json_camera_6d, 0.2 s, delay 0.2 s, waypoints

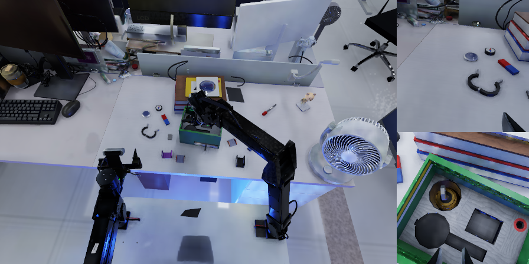R 7 -63 922, -15 -5 99, 97 -21 14, 16. L -305 83 895, -2 -71 71, 100 -3 0, 88. Camera 932, 2 -52 -85
{"right": {"position": [0.007, -0.063, 0.922], "rotation": [-0.203, -0.976, -0.083, 0.968, -0.213, 0.137], "gripper": 0.016}, "left": {"position": [-0.305, 0.083, 0.895], "rotation": [-0.023, -0.706, -0.708, 1.000, -0.029, -0.004], "gripper": 0.088}}

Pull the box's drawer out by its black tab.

{"right": {"position": [0.032, -0.020, 0.891], "rotation": [-0.078, -0.979, -0.186, 0.995, -0.089, 0.051], "gripper": 0.024}, "left": {"position": [-0.305, 0.083, 0.895], "rotation": [-0.023, -0.705, -0.708, 1.000, -0.028, -0.004], "gripper": 0.088}}
